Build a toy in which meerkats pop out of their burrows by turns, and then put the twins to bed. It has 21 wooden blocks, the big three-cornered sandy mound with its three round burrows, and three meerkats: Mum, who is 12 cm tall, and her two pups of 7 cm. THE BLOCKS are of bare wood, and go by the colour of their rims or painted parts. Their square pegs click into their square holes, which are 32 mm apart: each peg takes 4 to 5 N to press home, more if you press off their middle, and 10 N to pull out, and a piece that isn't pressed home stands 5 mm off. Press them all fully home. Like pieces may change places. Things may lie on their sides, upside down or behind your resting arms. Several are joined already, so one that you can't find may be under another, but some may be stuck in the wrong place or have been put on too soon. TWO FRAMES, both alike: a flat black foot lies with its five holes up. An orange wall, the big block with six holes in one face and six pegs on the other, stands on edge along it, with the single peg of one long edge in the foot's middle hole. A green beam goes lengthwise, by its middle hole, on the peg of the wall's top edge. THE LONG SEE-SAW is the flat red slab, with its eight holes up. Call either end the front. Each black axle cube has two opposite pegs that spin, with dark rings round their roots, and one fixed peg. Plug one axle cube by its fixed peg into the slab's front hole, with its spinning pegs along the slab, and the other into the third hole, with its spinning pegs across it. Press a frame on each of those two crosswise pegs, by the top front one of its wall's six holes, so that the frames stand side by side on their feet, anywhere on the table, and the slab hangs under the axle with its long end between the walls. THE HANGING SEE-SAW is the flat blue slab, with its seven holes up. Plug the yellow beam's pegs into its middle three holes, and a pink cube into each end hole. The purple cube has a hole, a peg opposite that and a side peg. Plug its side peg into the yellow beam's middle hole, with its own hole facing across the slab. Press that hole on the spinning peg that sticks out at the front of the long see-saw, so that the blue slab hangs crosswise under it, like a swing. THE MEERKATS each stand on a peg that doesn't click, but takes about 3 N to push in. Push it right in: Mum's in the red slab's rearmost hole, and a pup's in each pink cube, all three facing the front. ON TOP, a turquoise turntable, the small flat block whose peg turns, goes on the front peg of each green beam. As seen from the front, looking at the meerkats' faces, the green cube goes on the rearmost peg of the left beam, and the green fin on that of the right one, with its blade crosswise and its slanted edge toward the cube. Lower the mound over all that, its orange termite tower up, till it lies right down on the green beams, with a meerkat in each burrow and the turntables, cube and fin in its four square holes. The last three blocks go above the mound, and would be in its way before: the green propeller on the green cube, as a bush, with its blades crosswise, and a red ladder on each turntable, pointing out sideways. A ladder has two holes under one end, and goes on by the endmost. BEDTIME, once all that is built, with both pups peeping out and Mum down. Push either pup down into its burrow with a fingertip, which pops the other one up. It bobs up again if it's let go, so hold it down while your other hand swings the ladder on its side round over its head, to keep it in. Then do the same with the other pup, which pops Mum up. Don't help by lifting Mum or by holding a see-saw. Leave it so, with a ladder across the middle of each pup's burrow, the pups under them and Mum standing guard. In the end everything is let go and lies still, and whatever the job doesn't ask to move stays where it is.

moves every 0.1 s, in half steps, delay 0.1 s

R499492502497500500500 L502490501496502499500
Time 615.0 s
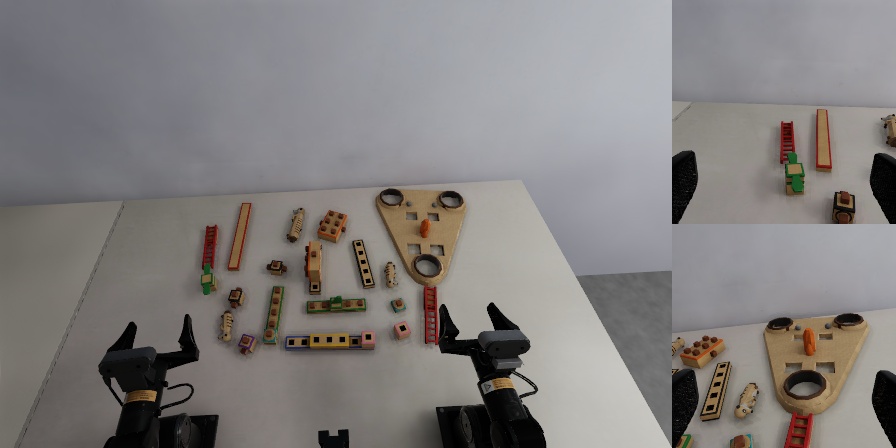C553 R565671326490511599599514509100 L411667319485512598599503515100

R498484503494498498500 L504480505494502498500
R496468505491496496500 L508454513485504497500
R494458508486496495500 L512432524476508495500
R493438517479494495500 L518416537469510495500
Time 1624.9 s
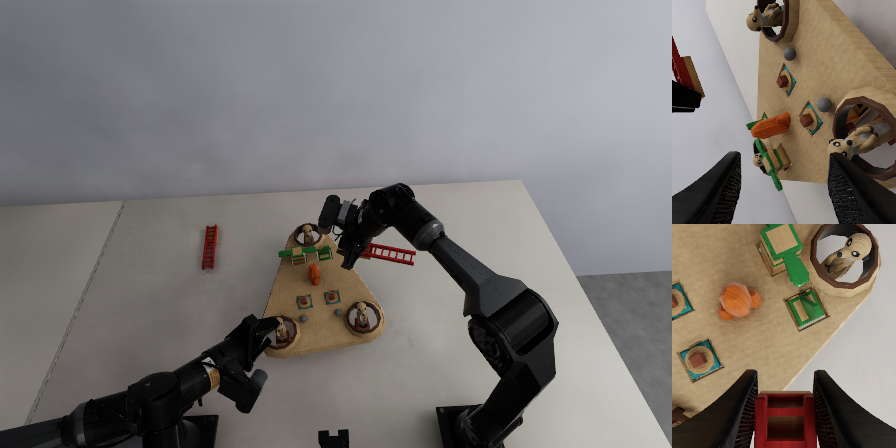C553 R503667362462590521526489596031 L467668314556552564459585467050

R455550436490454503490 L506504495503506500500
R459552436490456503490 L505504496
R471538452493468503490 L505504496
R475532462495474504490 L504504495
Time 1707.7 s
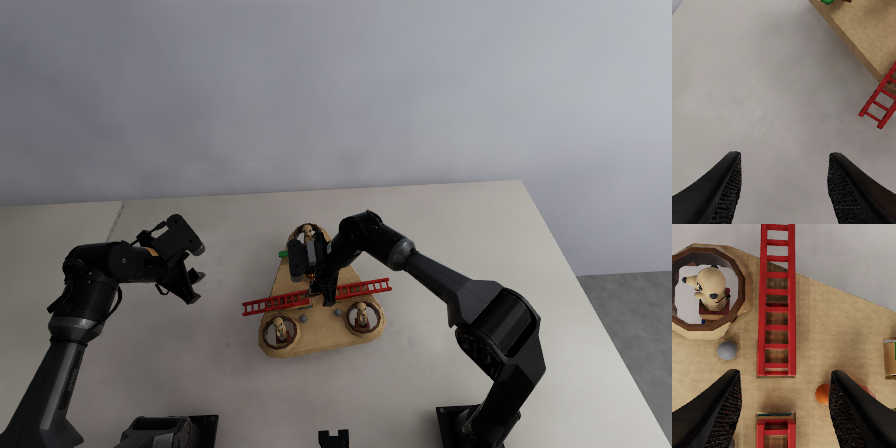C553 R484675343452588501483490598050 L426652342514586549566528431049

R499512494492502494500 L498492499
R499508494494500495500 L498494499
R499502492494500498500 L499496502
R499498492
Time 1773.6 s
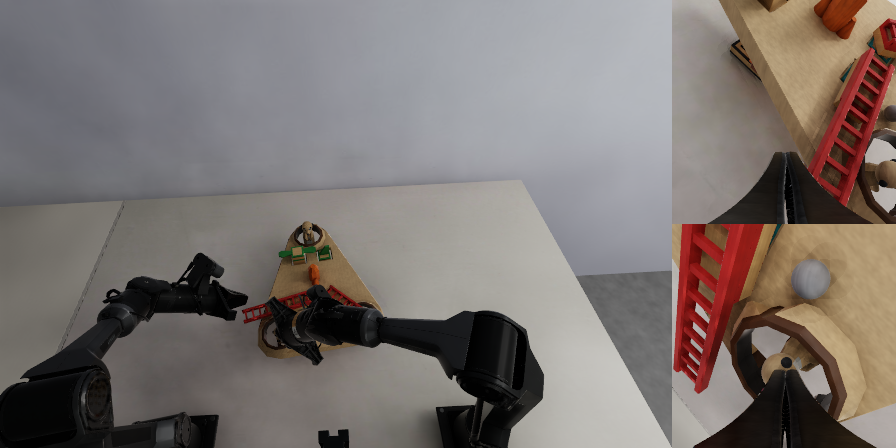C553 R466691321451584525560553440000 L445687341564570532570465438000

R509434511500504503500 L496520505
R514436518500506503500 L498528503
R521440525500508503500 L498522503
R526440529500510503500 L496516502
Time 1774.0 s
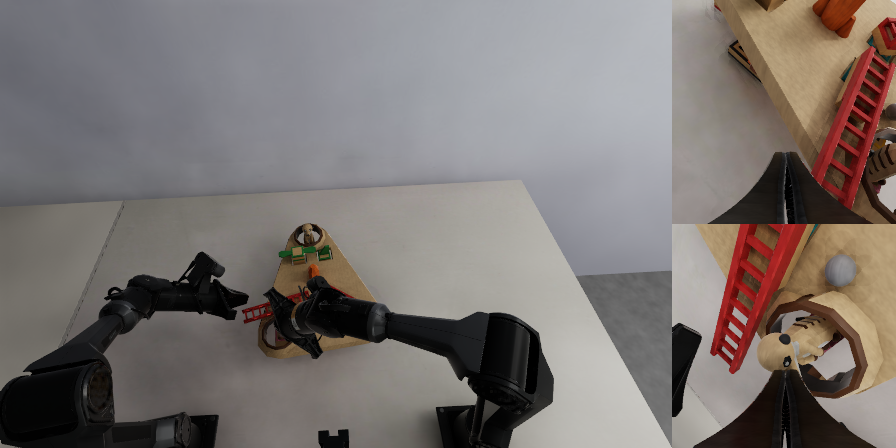C553 R467681323451583526559554440000 L445688342565570531568465436000

R535436537500512503500 L496510502
R543428543501514506500 L496508502
R539432538501514506500 L496508502
R543430536501514506500 L496508502
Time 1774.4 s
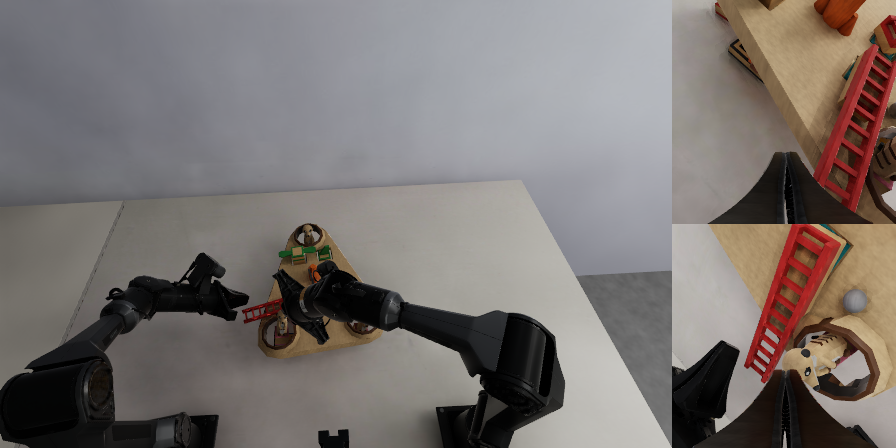C553 R472673329452582530554555436000 L445688342565570531568465436000

R546430535501514506500 L496508502
R552428537501516506500 L496508502
R552428535501516506500 L497508500
R552432530501514506500 L497506500
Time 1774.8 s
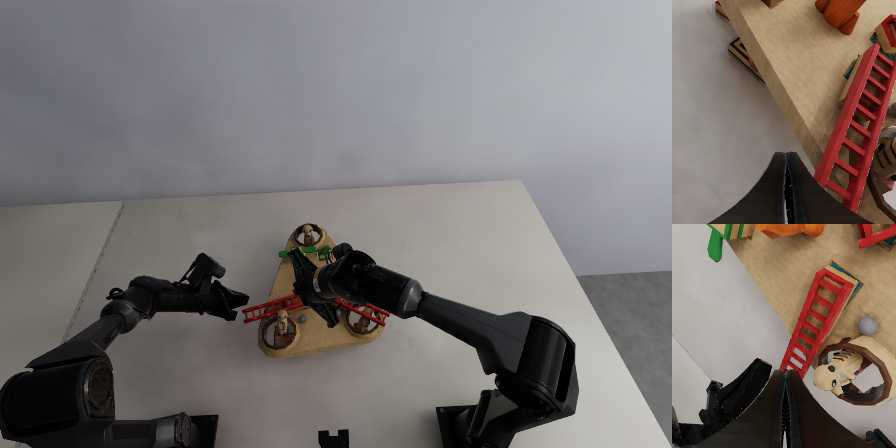C553 R478666335452581534548557433000 L445689342565570531568465436000

R521462508499502502500
R491492486495492496500
R463518466494482491500
R451536455492476487500
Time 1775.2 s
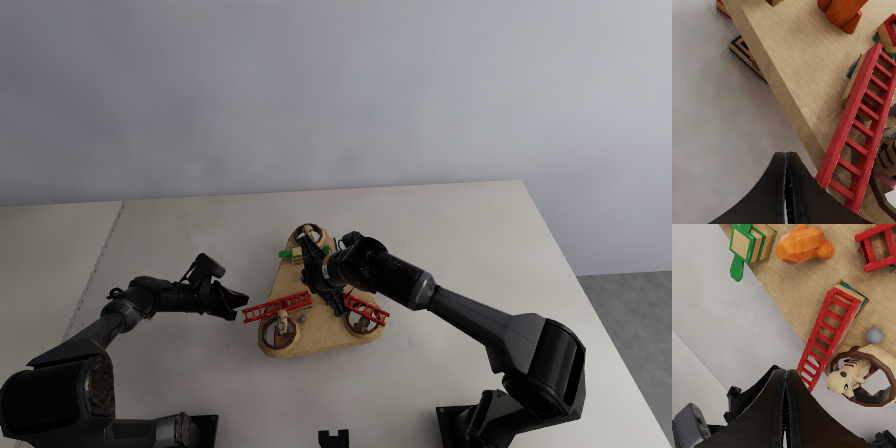C553 R481660338454581536546557432000 L445689342565570530569464436000

R454536457492476487500
R462532463493480490500
R469526468493484493500
R475522470495486494500
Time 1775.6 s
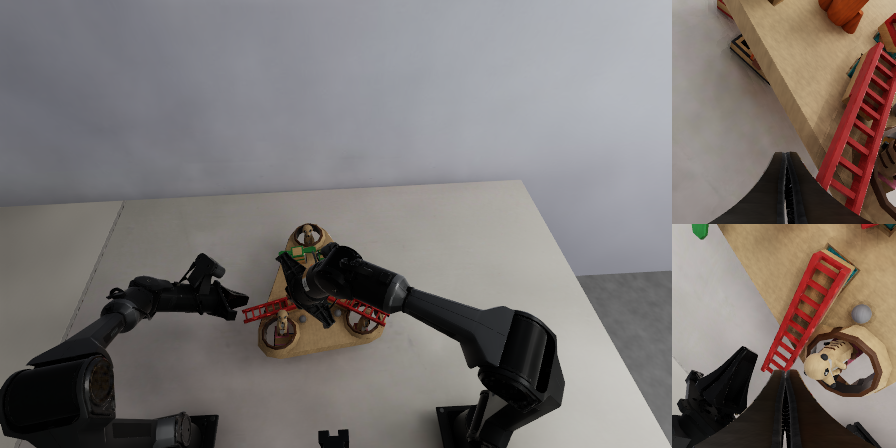C553 R475667332455585528557551435000 L445689342565570530569464437000

R480518473496488495500
R484512478496490495500
R487506483497492498500
R491506489496494499500
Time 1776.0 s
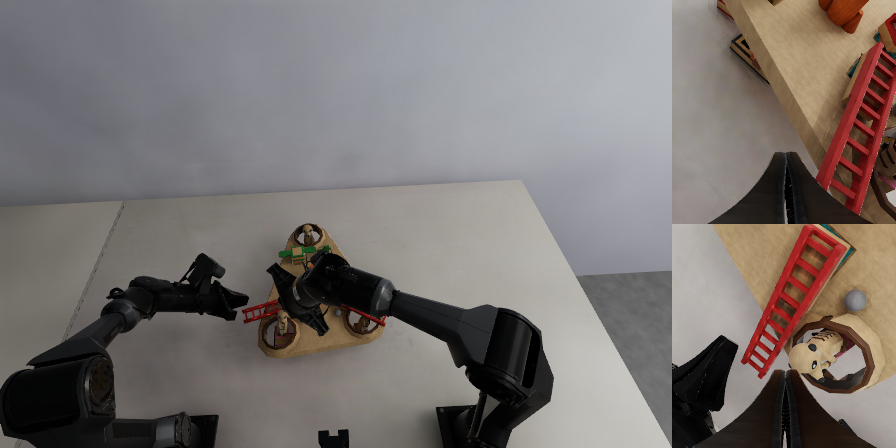C553 R471672329457587523563547438000 L444689342565570530569464437000

R496508492
R497510493
R497512493
R496510495
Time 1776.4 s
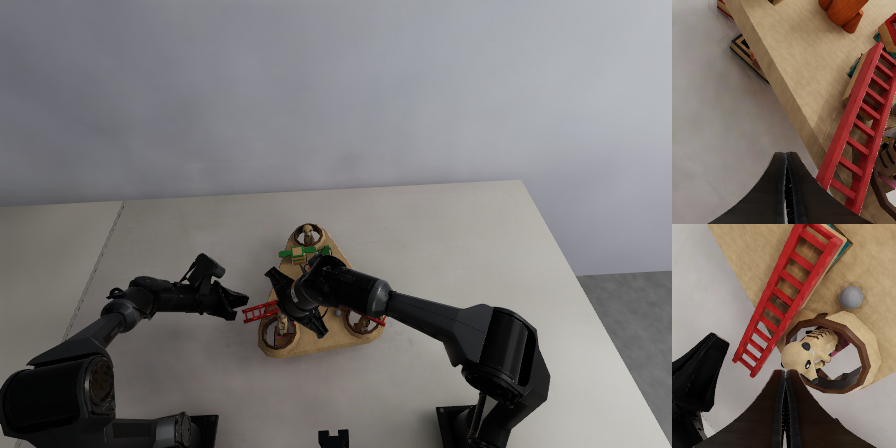C553 R470674328458588522564546439000 L444689342565570530569464437000

R495504496
R497498498
R497496498
R497496498
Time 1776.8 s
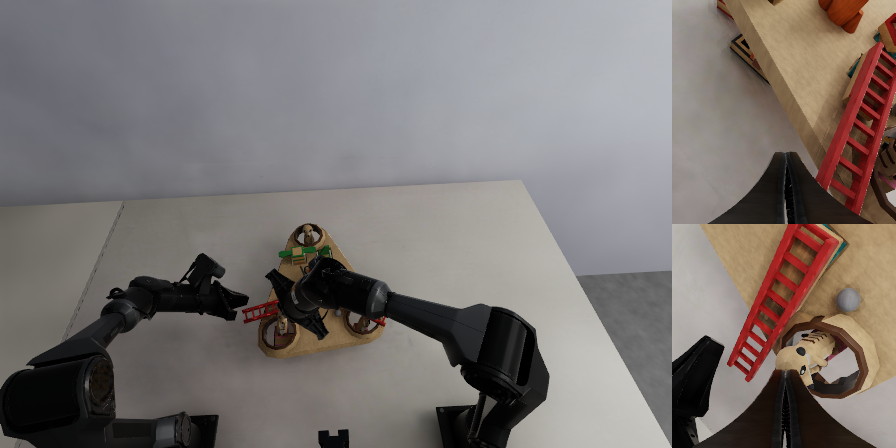C553 R470675328458588521564546439000 L444689342565570530569464437000

R497496498
R497496498
R497496498
R495496496
R497496498
R497496498
R498496499
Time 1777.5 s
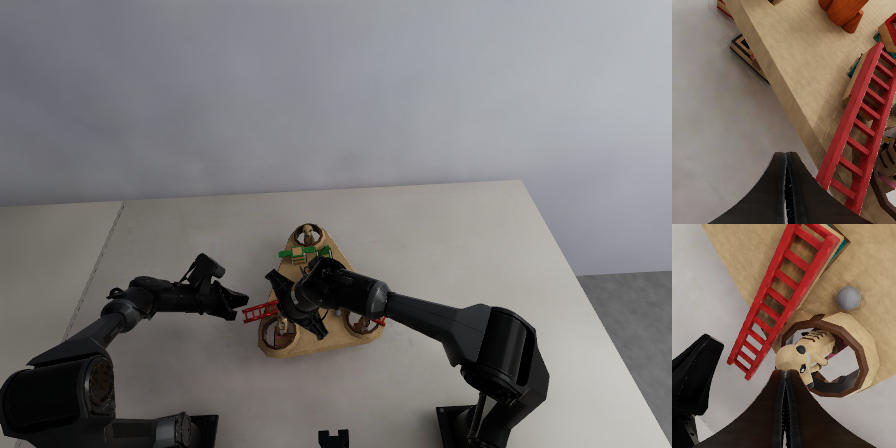C553 R470675327457588521565546439000 L444689342565570530569464437000

R498496499
R498496499
R498496499
R500496500
hold
R498496499
R498496499
R498496499
R496508502 L502500494
R493520503 L505500486499498502500
R493530500 L504500484
R492534497502502501500 L504496484502496501500
R493532490 L504494488
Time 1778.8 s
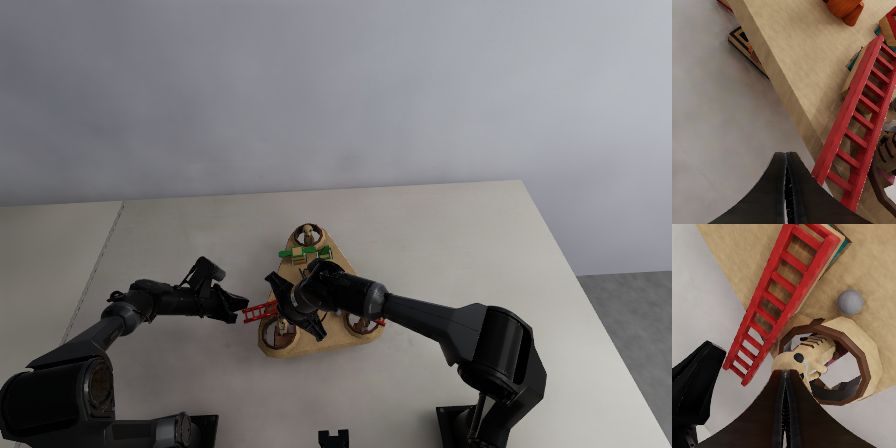C553 R469679328457588521564546439000 L445691340564571530569463438000

R490528483 L504492495
R493530483 L503492500
R493532485 L503492500
R493534485 L503492500
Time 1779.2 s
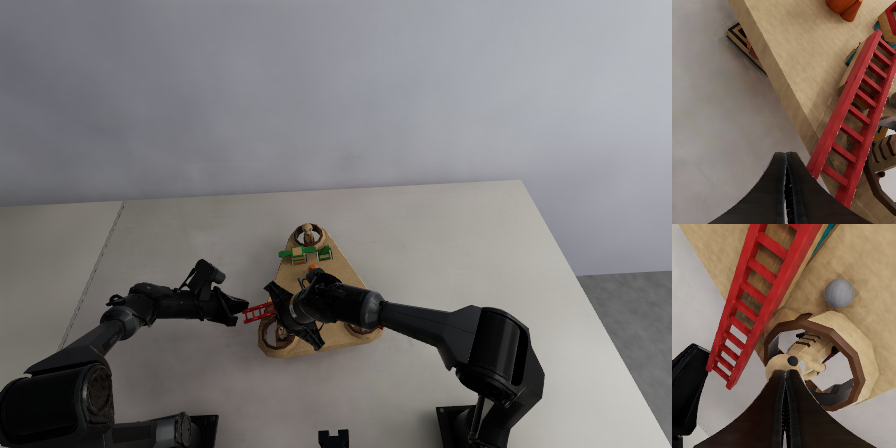C553 R468683325456587521563547439000 L445691339564571530570464439000

R495532487 L503492500
R496524492 L503492500
R498520496 L503492500
R498518496 L502494501
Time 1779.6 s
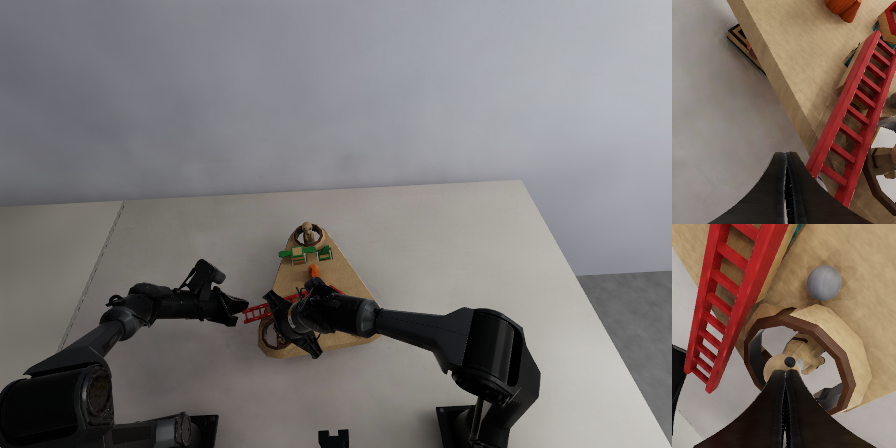C553 R467688323456587522563547439000 L445690339564571531570464438000

R498520496 L502496501
R500518497
R500518497
R500520497
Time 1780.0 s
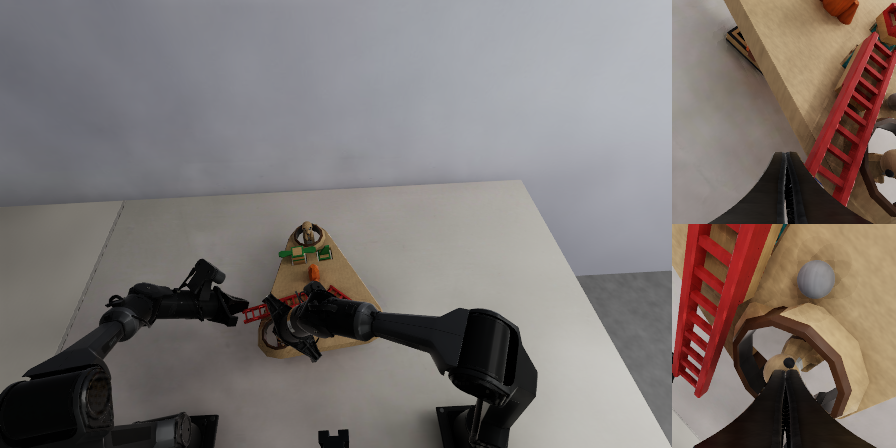C553 R466690322456587522563547439000 L445690339564571531570464438000

R500516497
R501512498
R502506501
R502504501
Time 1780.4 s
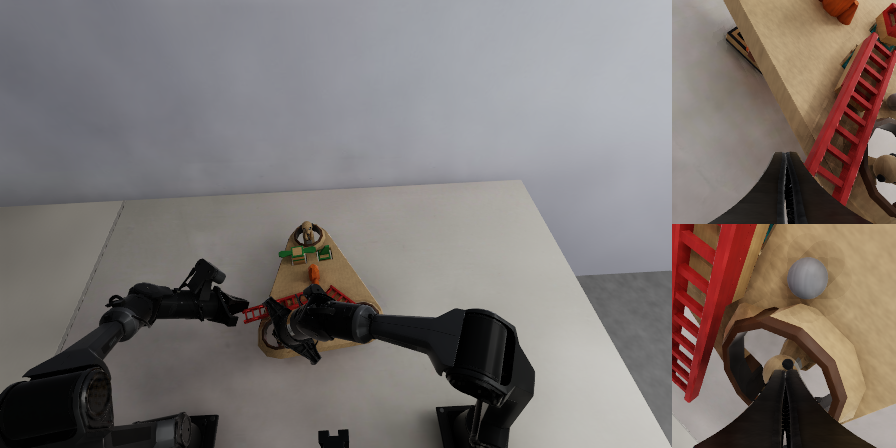C553 R466692321456587522563547439000 L445690339564571531570464438000

R502504501
R502504501
R502504501
R502504501
R502504501
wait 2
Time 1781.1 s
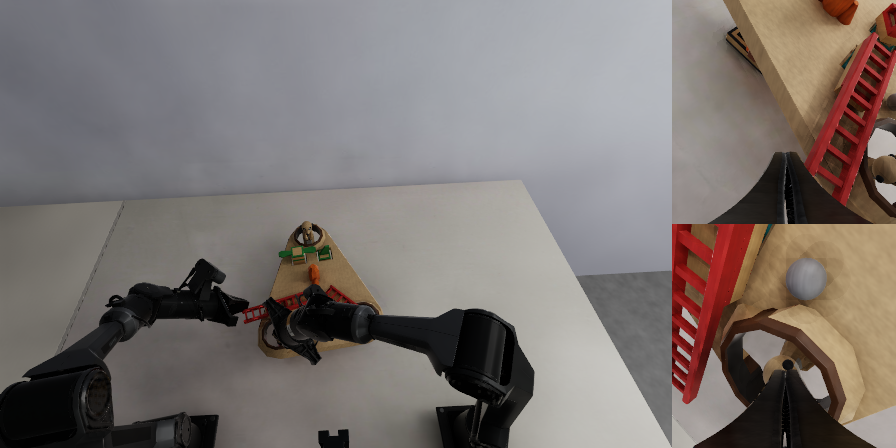C553 R466693321456587522563547439000 L445690339564571531570464438000

R502490501 L499492504
R503480500 L498484506
R503464500 L496470512
R503450500 L496460512
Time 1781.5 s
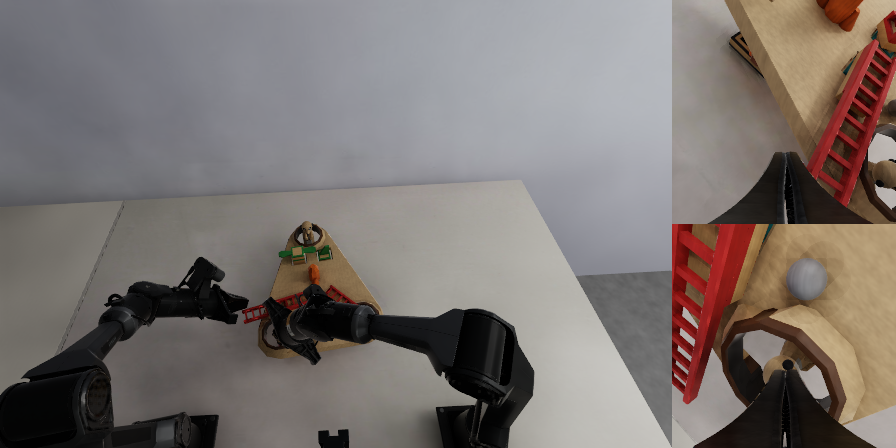C553 R466692321457587522563547439000 L445688340563570533571465439000

R509444501 L491442513503502502500
R515444503498500499500 L485428511506502505500
R516452502 L483432507505502506500
R526462504497502498500 L479430502507500507500
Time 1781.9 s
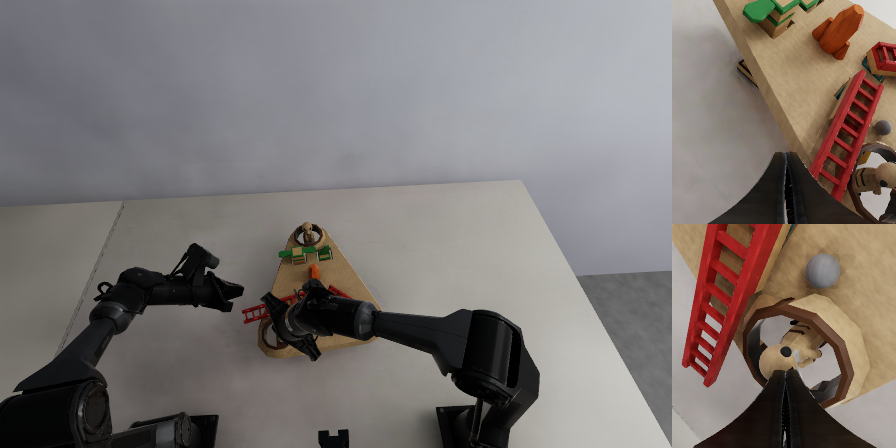C553 R466687321457588522564546439000 L444680343562570535571467438000

R537470507497504498500 L475428497507498510500
R536474508497504498500 L476438495507498510500
R549482508495504494500 L477444494507498510500
R561488507493506493500 L477448491505496511500
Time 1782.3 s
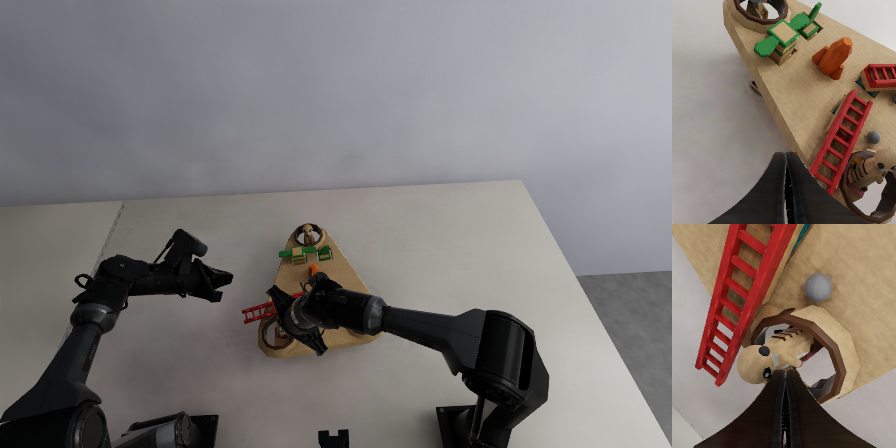C553 R471683323459589522564545438000 L440667344558570541574475437000

R579492507491508491500 L481466492503498507500
R590494505490508490500 L489486492
R591496504490508490500 L494500495
R593498498490508490500 L495502496
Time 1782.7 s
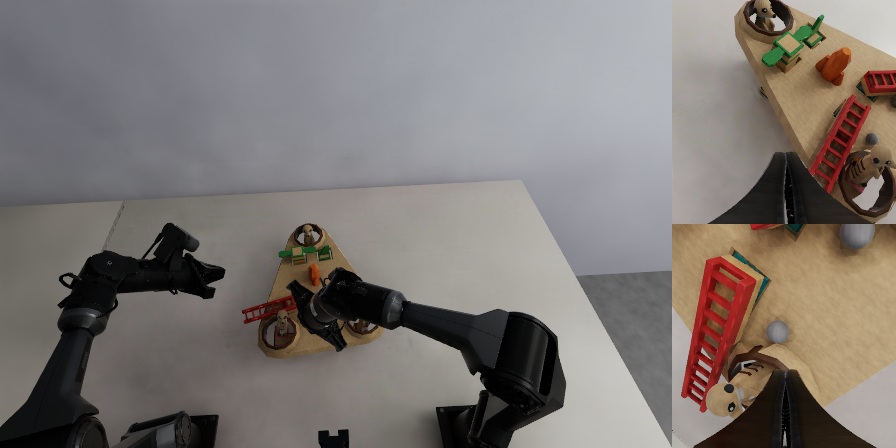C553 R483683325465591520563539433000 L438661344556571543576479438000

R593500493487508491500 L495502496
R594500489487508491500 L495502496
R569498490490504493500 L495502496
R566500483489504495500 L497502498
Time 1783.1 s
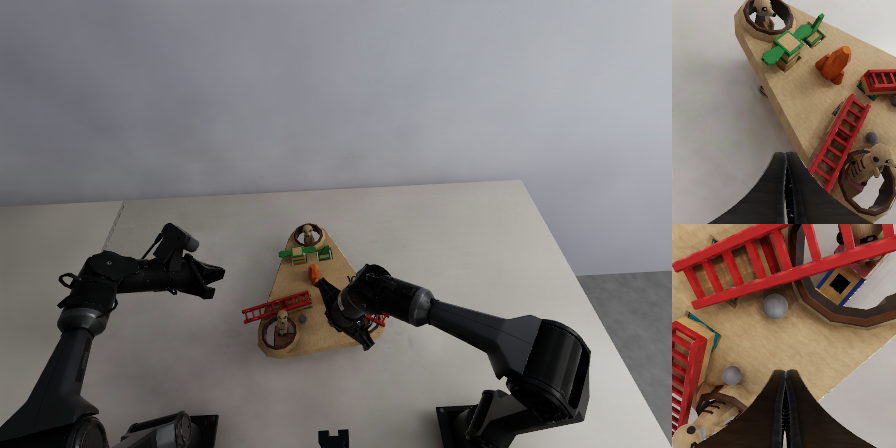C553 R497684325471594517562532428000 L438661343555571543576479438000

R571500480489506495500
R576502476487506493500
R562500478489504495500
R550504479490504497500
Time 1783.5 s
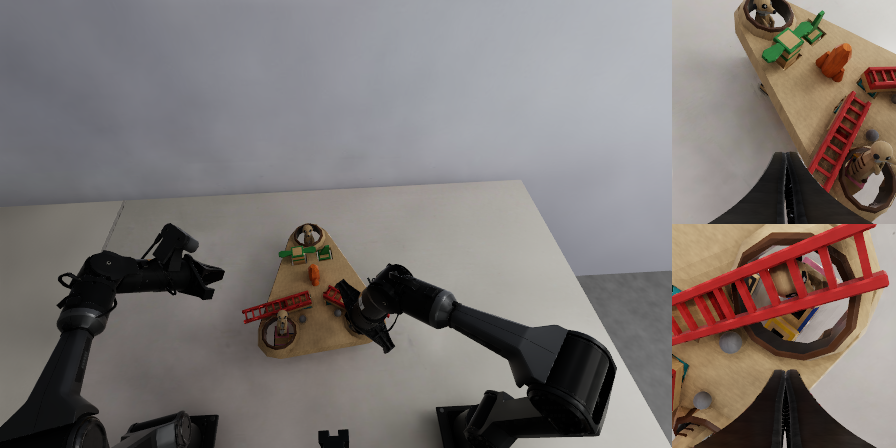C553 R506685324474595515560528425000 L438661343555572543575479438000

R540508479491502499500
R536510481491502499500
R529506484493502500500
R523502485
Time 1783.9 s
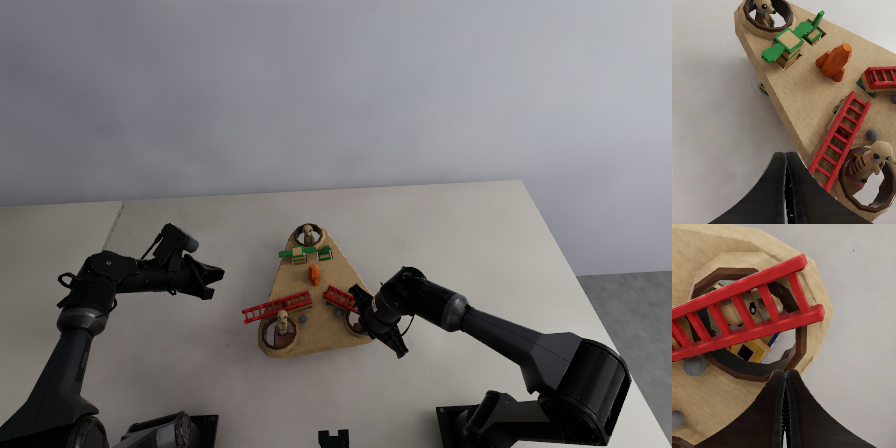C553 R514688322477597511560523423000 L438661343555572543575479438000

R517498487
R510502490
R506506492
R505508494
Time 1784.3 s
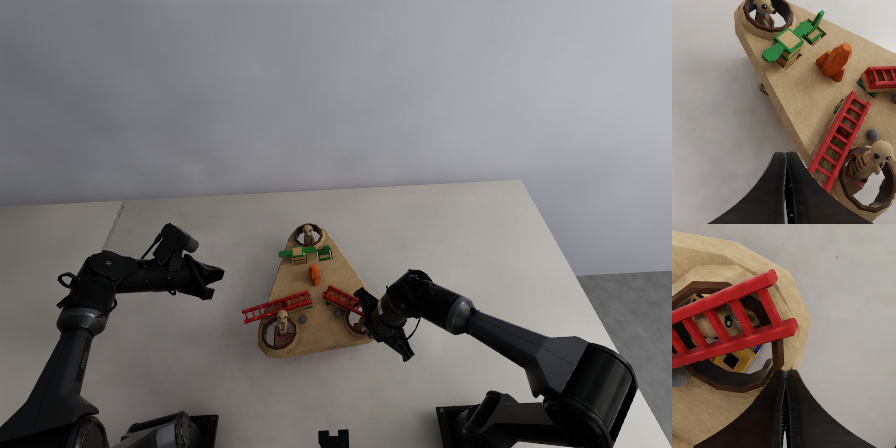C553 R517689320478597509560521422000 L438661343555572543575479438000

R501508498
hold
hold
hold
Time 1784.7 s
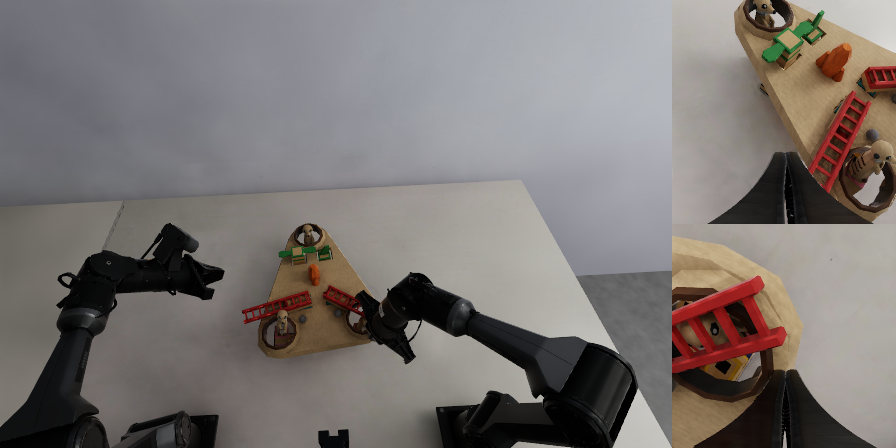C553 R517691320478597509560521422000 L438661343555572543575479438000

R498496499
R500498497
hold
hold
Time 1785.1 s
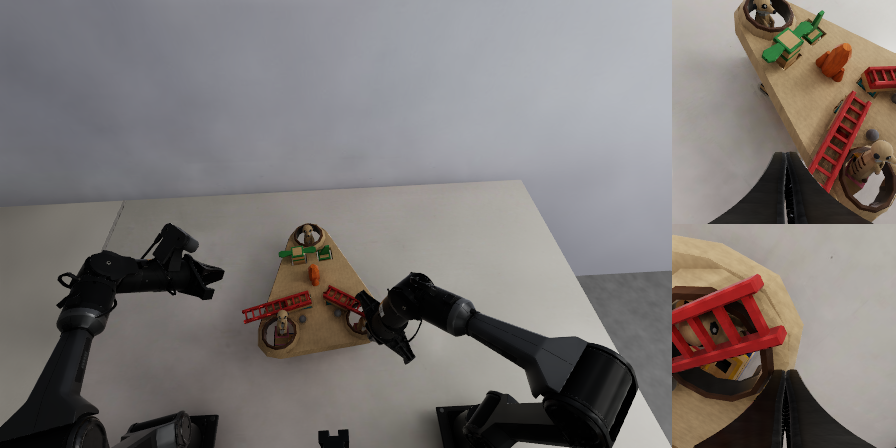C553 R517691320477597508559521422000 L438661343555572543575479438000

R500496500
R499496502
R506496509
R512496518
R516498526
